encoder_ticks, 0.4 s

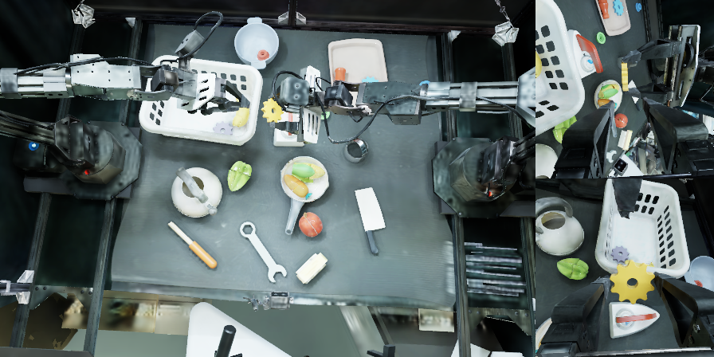R joints -10 1 24 2 10 -16, 82 35 191, 13 80 -59, 98 -1 19, 51. L joints 12 -28 44 -2 20 -71, 70 104 235, 15 -80 -58, -17 -60 78, 33. Camera -287 27 1003, 26 2 -97, 5 -100 0
1932,2056,2324,2073,2158,1866,51,2187,1725,2545,2022,2276,1240,33

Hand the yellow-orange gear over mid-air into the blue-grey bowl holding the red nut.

1928,2054,2324,2084,2153,1857,36,2188,1725,2545,2022,2275,1240,32
